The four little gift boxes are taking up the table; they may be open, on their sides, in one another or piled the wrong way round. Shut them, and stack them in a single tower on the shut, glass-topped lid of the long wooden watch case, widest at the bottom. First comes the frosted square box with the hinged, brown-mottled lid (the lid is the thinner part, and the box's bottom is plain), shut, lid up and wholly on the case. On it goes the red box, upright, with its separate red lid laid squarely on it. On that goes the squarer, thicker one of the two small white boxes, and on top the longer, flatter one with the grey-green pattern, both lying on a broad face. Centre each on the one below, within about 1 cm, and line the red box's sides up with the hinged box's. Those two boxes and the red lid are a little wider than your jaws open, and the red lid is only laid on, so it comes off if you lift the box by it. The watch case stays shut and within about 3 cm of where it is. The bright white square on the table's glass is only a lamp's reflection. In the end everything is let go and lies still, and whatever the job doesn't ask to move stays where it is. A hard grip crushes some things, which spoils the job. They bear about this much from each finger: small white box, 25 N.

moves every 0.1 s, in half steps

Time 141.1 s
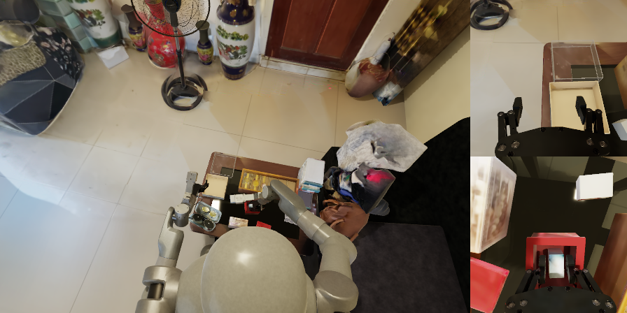C564 R516825327469595499494499600027e585736270 L450793353516558580598501480070e422752223

R498506499
R498506499
R497504497
R497502497
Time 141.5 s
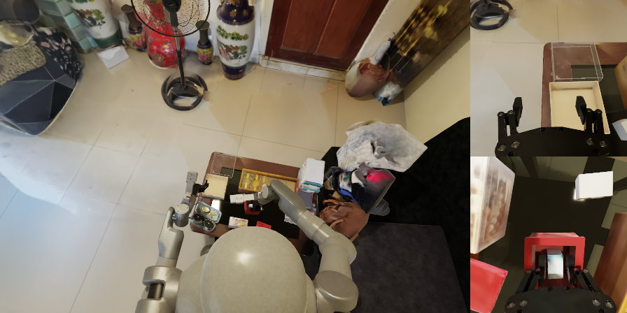C564 R516826327469595499494499600027e584737270 L450793353516558580598501480070e422752223

R497502497
R497502497
R497502497
R497502497
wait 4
R500500500500498500495
R500500500500498500495
